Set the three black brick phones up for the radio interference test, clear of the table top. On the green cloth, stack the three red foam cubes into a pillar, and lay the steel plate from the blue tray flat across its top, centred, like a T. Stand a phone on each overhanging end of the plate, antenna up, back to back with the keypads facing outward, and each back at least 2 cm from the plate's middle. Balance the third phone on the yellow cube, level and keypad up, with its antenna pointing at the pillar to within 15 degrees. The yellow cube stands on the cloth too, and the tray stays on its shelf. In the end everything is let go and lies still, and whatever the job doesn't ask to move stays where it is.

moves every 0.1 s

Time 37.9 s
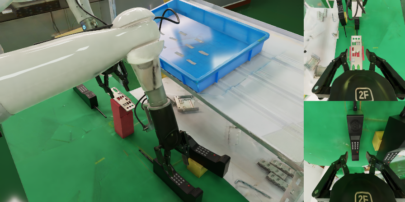C540 R528683379528589464576502565064e494560372 L469654439541575448424498435063e380567492

L493473509506500504500
L486484517510501507500
L479495522513501510500
L476503526513500510500
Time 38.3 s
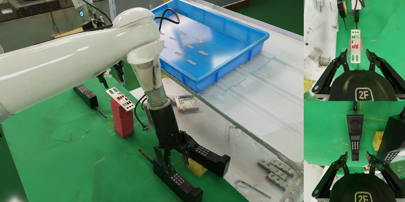C540 R528683379528589464576502565064e494560372 L462649446532585459424498435063e383556489

L477505526512501509500
L475510527511501509500
L476510526510500508500
L476511526510500508500
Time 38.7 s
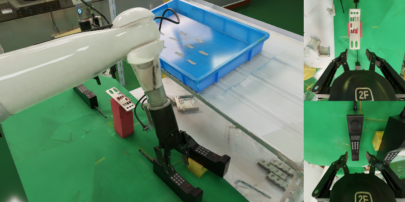C540 R528683379528589464576502565064e494560372 L453653456521594473424498435063e386550486

L476512526510500508500
L477512525510500508500
L476512526509500508500
L477512525509501508500
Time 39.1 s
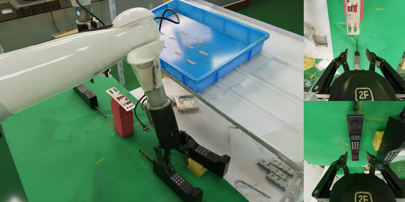C540 R528683379528589464576502565064e494560372 L443658466510598485424498435063e388547484

L477513526509500508500
L477513525509500507500
L476513525509500507500
L477514525509500507500
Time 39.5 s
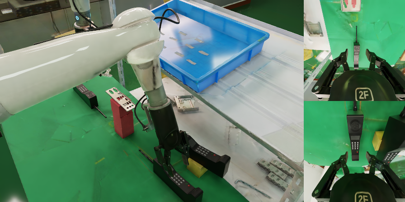C540 R528683379528589464576502565064e494560372 L433663476500600498425498434063e391547483

L478514525509501508500e511497493
L477515524509501508500e513499493
L479514524509500507500
L479515524509500507500
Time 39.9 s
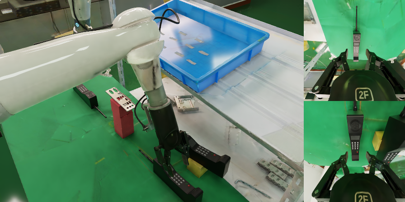C540 R528683379528589464576502565064e494560372 L424669487489599510425499434063e395547481

L478517523509501508500
L479518522509501508500
L482517519509501507500
L488513513506501505500
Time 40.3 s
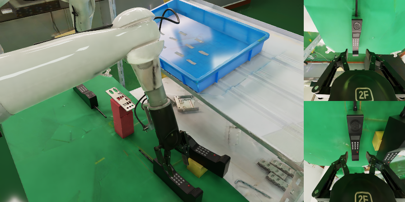C540 R528683379528589464576502565064e494560372 L416676495479595522425499434063e401551479

L492512509505501504500
L492512509506501504500
L492512507505502504500
L494510506504501503500
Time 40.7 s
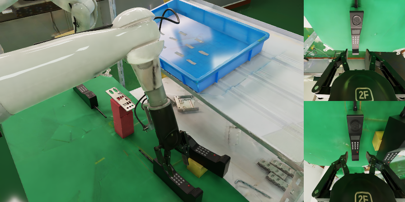C540 R528683379528589464576502565064e494560372 L412680499474592529424500435063e405554477

L496508505503501502500
L497507503503501502500
L496506503503501502500e503512501
L496507503502501502500e502513501
